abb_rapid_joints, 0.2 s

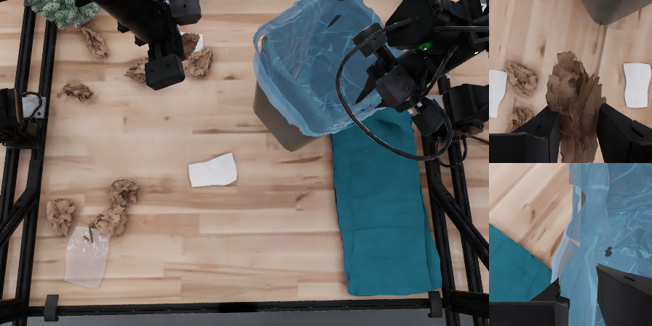R joints 4 60 68 -68 -7 -35, -30 -216 257, -14 49 -86, 78 59 21, 11. L joints 12 97 105 -77 1 1, 62 86 264, 5 -33 -94, -99 -17 1, 20. Camera -286 -10 875, 24 -1 -97, -2 -100 1
T_ROB_R: MoveAbsJ [4.3,60.0,67.8,-67.6,-6.7,-35.4], vmax, fine, tool0;
T_ROB_R: g_MoveTo 10.5;
T_ROB_L: MoveAbsJ [11.6,97.0,104.9,-76.7,0.9,0.5], vmax, fine, tool0;
T_ROB_L: g_MoveTo 20.0;

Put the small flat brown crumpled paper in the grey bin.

T_ROB_R: MoveAbsJ [14.8,67.7,71.9,-63.4,-3.5,-28.5], vmax, fine, tool0;
T_ROB_R: g_MoveTo 0.0;
T_ROB_L: MoveAbsJ [11.6,96.9,104.8,-76.6,0.9,0.5], vmax, fine, tool0;
T_ROB_L: g_MoveTo 0.0;
